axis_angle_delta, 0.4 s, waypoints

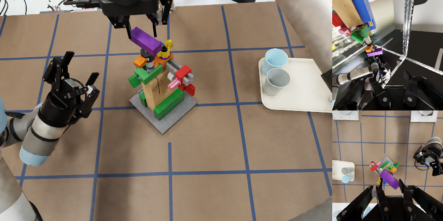R 556 41 384, -2 -1 -100, -2 100 -1, 51. L 514 184 340, 52 -60 61, 65 74 17, 76. Camera 170 -22 809, 41 3 -91, -2 -100 -4

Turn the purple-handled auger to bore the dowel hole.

right position: 0.0 -0.2 -1.0; rotation: 0.02 0.01 1.00 47.1; gripper: 5.2
left position: 0.0 0.0 0.0; rotation: 0.45 -0.32 -0.83 0.4
